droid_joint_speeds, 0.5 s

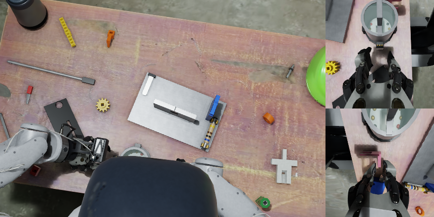R joints -87 -58 42 -116 -75 -36 68, 178 -39 45, 0 37 -93, 100 0 0, 18. L joints 88 -34 -49 -100 88 -43 4, 197 171 48, -1 -70 -71, -100 1 1, 42. Camera 181 -15 1303, 15 2 -99, 15 -99 0

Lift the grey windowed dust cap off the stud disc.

[0.02, 0.03, -0.02, -0.03, 0.04, 0.02, 0.02, 0.86, 0.00, 0.00, 0.00, 0.00, 0.00, 0.00, 0.00, 0.65]
